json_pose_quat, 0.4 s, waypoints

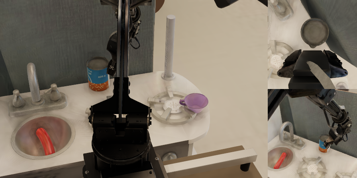R 422 -70 83, 13 27 -95, 86 -51 -2, 55. Camera -502 96 769, 75 -18 -63, -23 -97 0
{"arm": {"position": [0.422, -0.070, 0.083], "rotation": [0.086, -0.860, -0.488, -0.127], "gripper": 0.055}}

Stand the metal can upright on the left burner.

{"arm": {"position": [0.424, -0.069, 0.063], "rotation": [0.086, -0.859, -0.488, -0.130], "gripper": 0.056}}
